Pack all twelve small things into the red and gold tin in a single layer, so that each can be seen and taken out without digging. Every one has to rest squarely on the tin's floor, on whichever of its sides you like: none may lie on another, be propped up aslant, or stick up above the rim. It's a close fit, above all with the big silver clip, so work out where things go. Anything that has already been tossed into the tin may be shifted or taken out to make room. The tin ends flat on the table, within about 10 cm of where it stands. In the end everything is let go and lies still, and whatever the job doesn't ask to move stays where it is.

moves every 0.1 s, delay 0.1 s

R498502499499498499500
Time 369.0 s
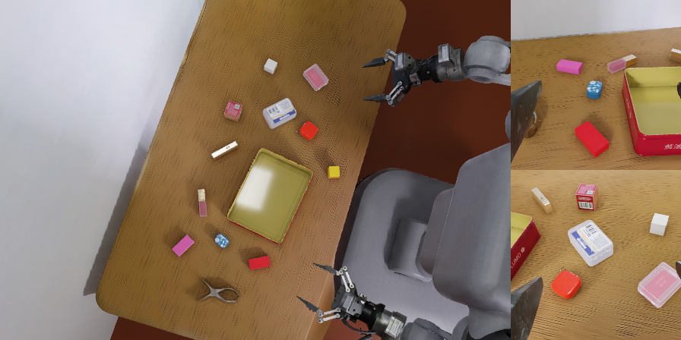C580 R571804360418557503503499600089e718743333 L530805234414527544546501589088e672752164

R495504498497497498500
R489508497494493496500
R484511495492489495500
R477516496491485494500e467494571
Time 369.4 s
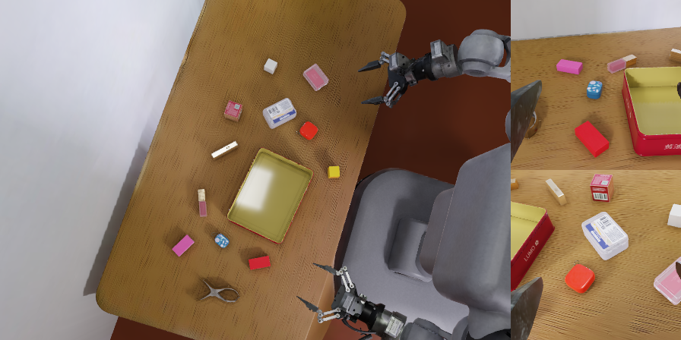C580 R568807357421561489493509599089e713743345 L530805234414527544546501589088e672752164

R474520494490482494500e454487581
R474524493492480493500
R475525493494481493500
R476525492498482493500
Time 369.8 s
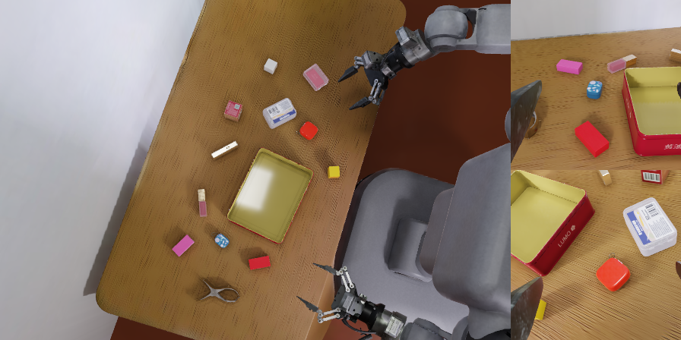C580 R558815353433563461469524592089e693737373 L530805234414527544546501589088e672752164

R478526491502482493500e426461558
R481525489508483492500e403423558
R487524494512484492500
R497520492509487493500
